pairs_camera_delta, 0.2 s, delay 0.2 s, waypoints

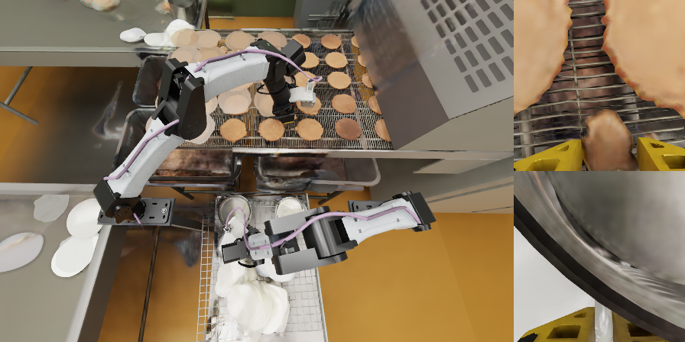R -49 267 758, -21 9 97, 66 -72 21, 8. L 120 -199 652, 44 39 81, -9 91 -39, 31. Camera 926, 0 -36 -93

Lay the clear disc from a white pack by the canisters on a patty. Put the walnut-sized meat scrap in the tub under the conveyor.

R: position x=-16 y=-8 z=-29 rotation rx=-0.5 ry=-2.2 rz=+0.7 grip=-8 | L: position x=+0 y=-16 z=-21 rotation rx=+1.9 ry=+2.0 rz=-0.4 grip=-31
